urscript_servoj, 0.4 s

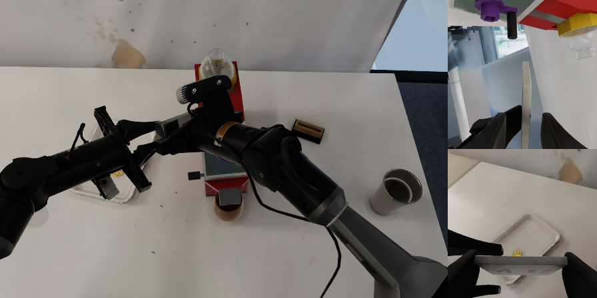R joints 40 93 -94 8 35 11, 340 62 353, 57 65 -51, 59 -75 -30, 65. L joints -9 70 -56 -78 44 -80, 325 102 331, 60 -75 -29, 80 56 21, 29. Camera -5 -18 854, 50 0 -86, 2 -100 1
servoj([0.6928, 1.6250, -1.6349, 0.1364, 0.6170, 0.1979]) # right
rq_move(88) # right
servoj([-0.1546, 1.2257, -0.9710, -1.3691, 0.7649, -1.3883]) # left
rq_move(182) # left

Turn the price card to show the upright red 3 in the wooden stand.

servoj([0.6930, 1.6247, -1.6350, 0.1365, 0.6179, 0.1974]) # right
rq_move(114) # right
servoj([-0.1479, 1.2297, -0.9728, -1.3741, 0.7768, -1.3789]) # left
rq_move(255) # left
